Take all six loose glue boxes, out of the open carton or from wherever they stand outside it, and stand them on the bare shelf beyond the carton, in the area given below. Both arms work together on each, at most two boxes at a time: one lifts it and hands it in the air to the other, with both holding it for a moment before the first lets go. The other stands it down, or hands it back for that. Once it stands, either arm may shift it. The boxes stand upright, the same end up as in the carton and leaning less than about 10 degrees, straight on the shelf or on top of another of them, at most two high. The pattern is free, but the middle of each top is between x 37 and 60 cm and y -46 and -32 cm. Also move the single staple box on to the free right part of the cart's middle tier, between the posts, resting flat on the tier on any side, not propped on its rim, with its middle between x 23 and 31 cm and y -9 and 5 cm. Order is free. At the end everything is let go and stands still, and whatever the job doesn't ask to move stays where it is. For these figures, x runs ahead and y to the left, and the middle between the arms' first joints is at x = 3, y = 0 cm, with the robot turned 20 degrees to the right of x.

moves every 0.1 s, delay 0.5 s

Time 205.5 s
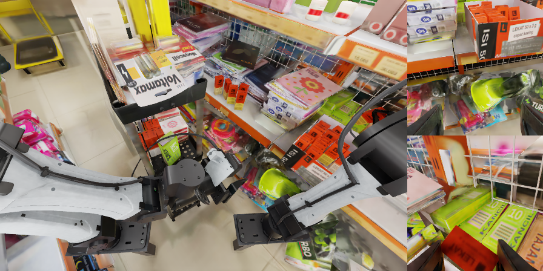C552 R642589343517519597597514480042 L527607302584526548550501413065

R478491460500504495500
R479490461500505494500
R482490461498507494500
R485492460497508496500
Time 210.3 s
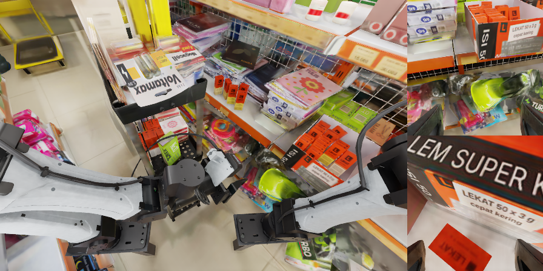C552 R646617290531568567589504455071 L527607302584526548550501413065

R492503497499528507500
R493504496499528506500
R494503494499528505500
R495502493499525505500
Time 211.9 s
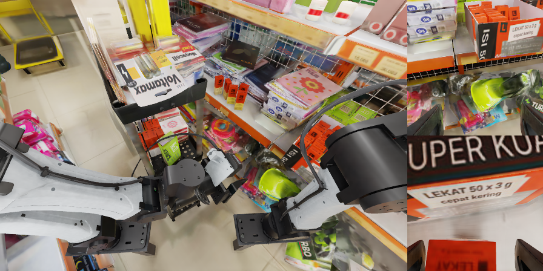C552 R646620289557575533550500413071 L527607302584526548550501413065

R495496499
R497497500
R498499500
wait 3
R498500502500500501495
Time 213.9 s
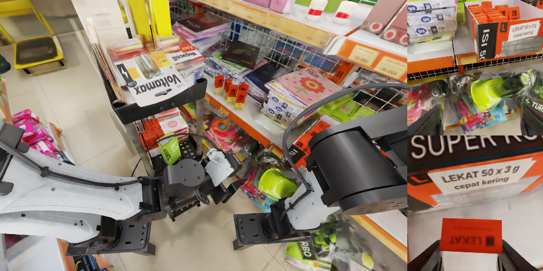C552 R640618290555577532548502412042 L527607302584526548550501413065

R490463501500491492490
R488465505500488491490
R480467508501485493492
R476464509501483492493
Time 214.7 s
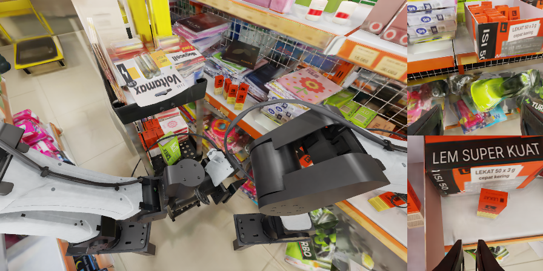C552 R625598288556574538556501417011 L527607302584526548550501413065

R476482529501476494500
R481484524501480495500
R480484525501479495505
R476487528501477496500
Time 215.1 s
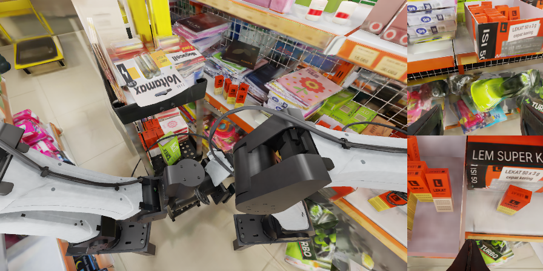C552 R614592291550572548569500428000 L527607302584526548550501413065

R481487523501481496500
R481487523502481496500
R476487525502478496500
R469488529502474497500
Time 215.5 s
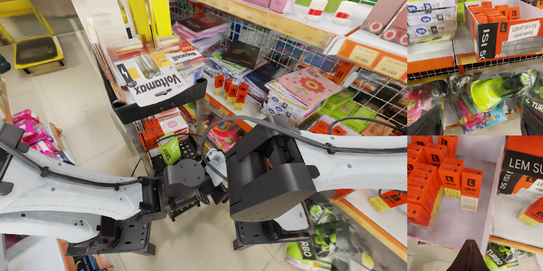C552 R607590298541571557582499442000 L527607302584526548550501413065

R468487529502473497500
R468487527503473497500
R467487526503474497500
R466489524503474498500 L510500508502499497500
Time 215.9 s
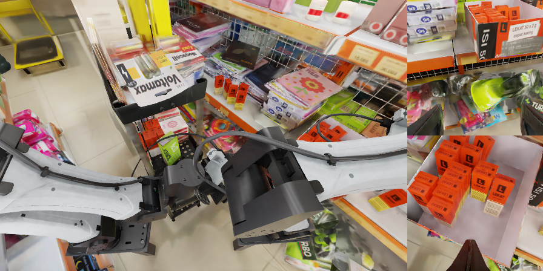C552 R599590305529572563591499459000 L527607302584526548550501413065

R465491522503474499500 L520499516503499494500
R466493519503474499500 L529504523504498494500
R467495517502475500500 L534501528506497493500
R477495513502482500500 L526499522505498495500
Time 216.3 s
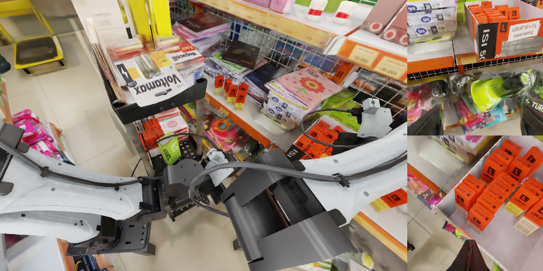C552 R587589313511572568599499486000 L527607302584526548550501413065

R477498510501482501500 L526501523505498495500
R474500509501480501500 L529498526506498493500
R479500508501483501500 L525500523505498495500
R480502505500484501500 L522503521504498496500
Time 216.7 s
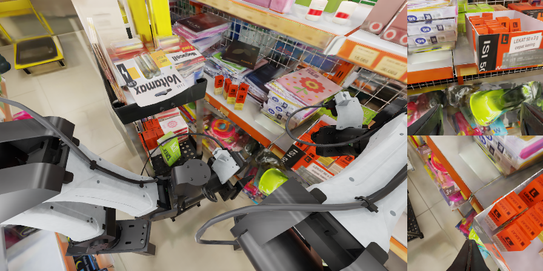C552 R575589320492572569599498514000 L534607305585516550551499414065

R479504503500484502500 L521499520505499495500
R479505502499484502500 L522500521505498495500
R483505501499487503500 L516502518504499497500
R484505499499490503500 L514502515503499498500
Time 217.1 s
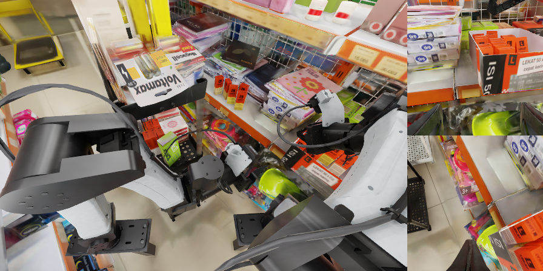C552 R568590322480573565595498532000 L543607312585506553553500415065

R485505498500492503500 L512501515503499498500
R486505497500493503500 L511501513503499498500
R487504497500494503500 L509502513502499498500
R488502498500495503500 L509502512502499498500
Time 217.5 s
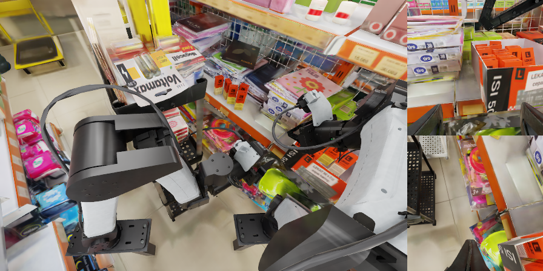C552 R562591323471574561589497545000 L550606317584499554554500416065

R488502498500495503500 L509502512502499498500
R488502497500495503500 L508502512
R490502498500496503500 L506503511502499499500
R492501499500497503500 L504502510
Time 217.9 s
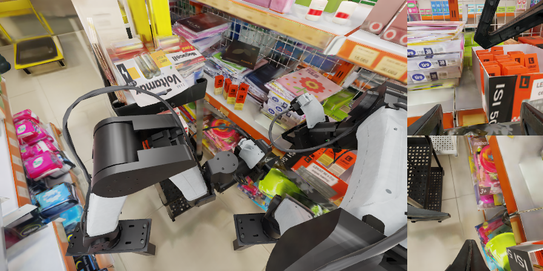C552 R559594322467575558586499551000 L554606319584495554554500416065

R494501499499498503500 L503504508
R495500500499499503500 L502503507
R496500500500499503500 L502502507
R497500500 L502502507
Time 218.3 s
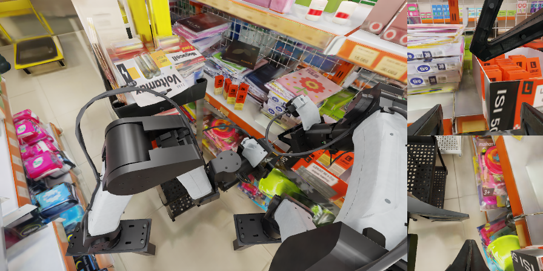C552 R556594321465574557584498554000 L556606321583492555555499416065

R497500500 L502502507
R497500500 L501503507
R497500500 L501503507
R497500500 L501503506
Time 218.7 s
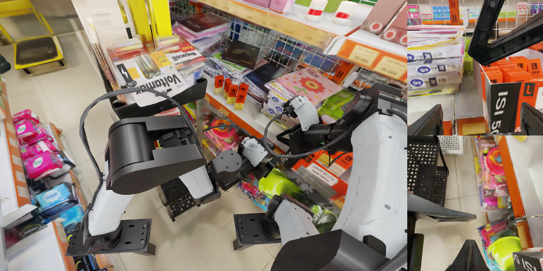C552 R555594321464574557583498555000 L556606321583492555555500416065

R497500500499499503500 L501501504
R497500500499499503500 L501501504
R497500500 L501502504
R498500500 L501502504
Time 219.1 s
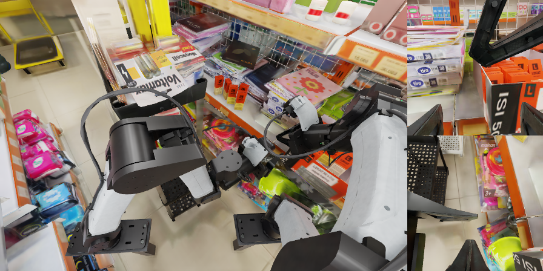C552 R555594321464574557583498555000 L557606322583491555555500416065

R497500500 L501502504
R498500501 L501502504
L501502504
L501501504
L500500502
hold
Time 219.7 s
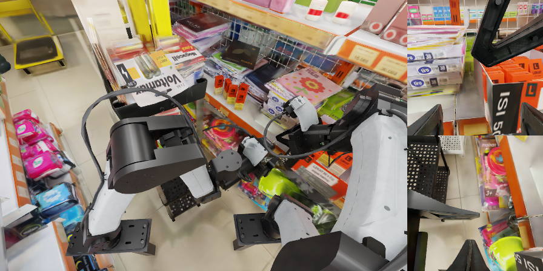C552 R555594321464574556583499555000 L557606322583491555555500416065

hold
hold
hold
hold
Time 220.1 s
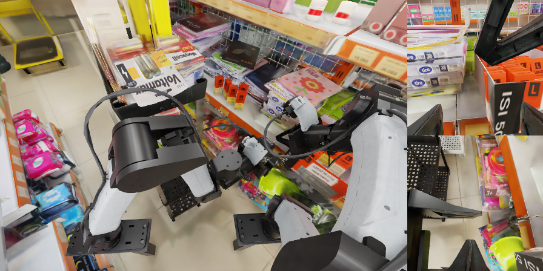C552 R555594321464574556583499555000 L557607323583491555555500417065

hold
R507499498502503501540 L488501492498500504500
R514498497503506503540 L476501482496501507500
R513498498503506503535 L474499481496501507500
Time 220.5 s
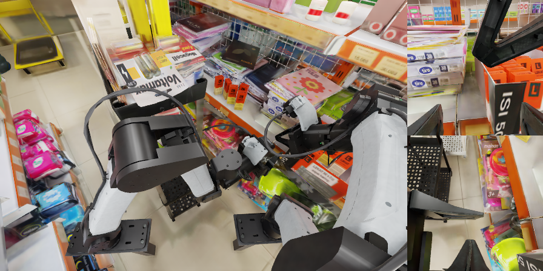C552 R554594321462574556583501556000 L557607323583491555555500417065

R516498497505507503515 L472490477496502505500
R521497494506510504507 L469493474494502507500
R522498493506510504500 L468496472494502507500
R522498493508510503500 L468493469494503505500
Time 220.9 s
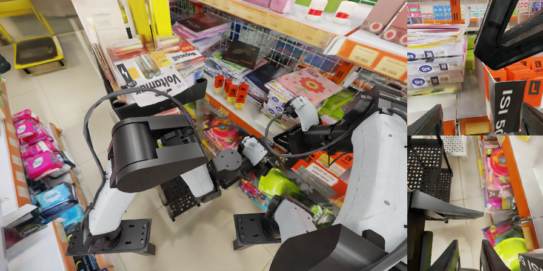C552 R555594320462573557584502554029 L555609323583495555555501417065

R523498492508511501500 L466497469493503507500
R522498492508511500500 L467498471493502506500
R523500490507513499500 L467495470493502505500
R525502488506515499500 L465499469492502507500
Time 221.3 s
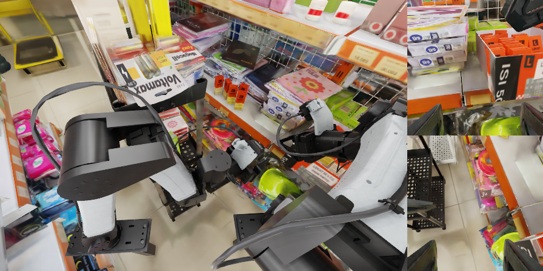C552 R562593319466569564590505542053 L546609317584507554554503416065

R519501490505512498500 L471499476494501504500
R519502488504514498500 L483496486496499499500
R522504485503517498500 L491503493497499500500
R528506481502521497500 L492509495497498502500
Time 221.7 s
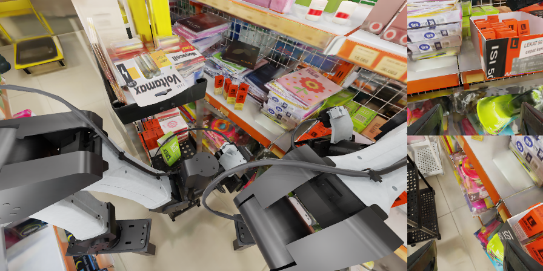C552 R570593315475564572596506528053 L536608309584518551551504414065

R531505480501522496500 L492507496498498501500
R535504481501520496500 L492507496
R538502483502519498500 L492506496
R537502486502517501500 L493506496
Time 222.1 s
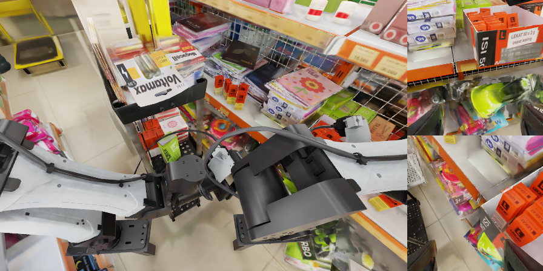C552 R578594311489561578599505510053 L529605303585523547548502412065

R537502487504519503500 L493505496
R538500486505521502500 L493505496
R528499489505518504500 L493505496
R524500489505520504500 L493505496
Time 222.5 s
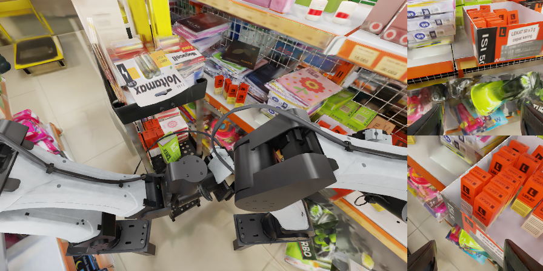C552 R589596305511560579599500487053 L529606303585524547548502412065

R526501488505523502500 L493505496
R527502485505527503500 L493505496
R526501483505529504500 L494504497
R531502481504529506500 L496502499
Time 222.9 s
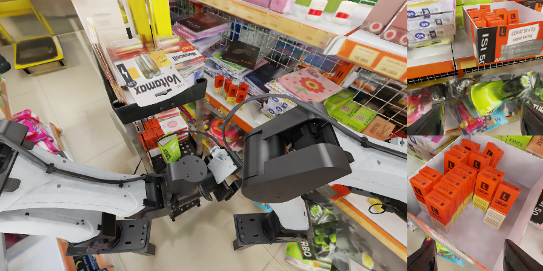C552 R602596300528557577595495469053 L529606303585524547548502413065

R536504480504528507500 L498501500
R530505482503523508500
R531509487501520509500
R537511489499518509500
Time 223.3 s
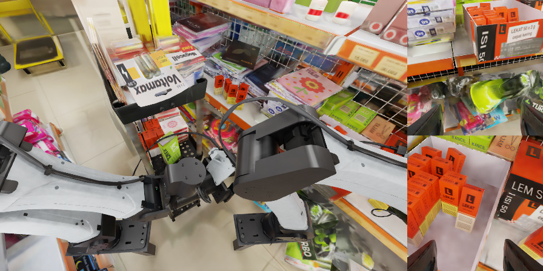C552 R612596297546552572587491451053 L528607302584525548549502413065

R542510490497518508500
R531503490497515505500
R530496491496516501500
R530493493495517499500
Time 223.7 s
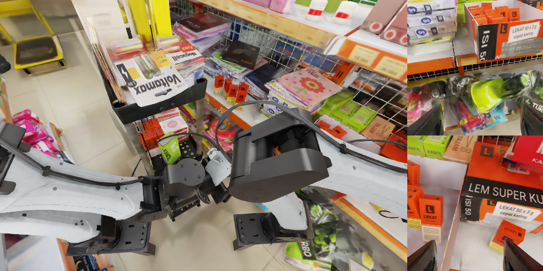C552 R623595292561550561573492433053 L528607302584525548550501413065

R531496493495517500500
R528497492495517500500
R522492491496513498500
R519491492497511498500
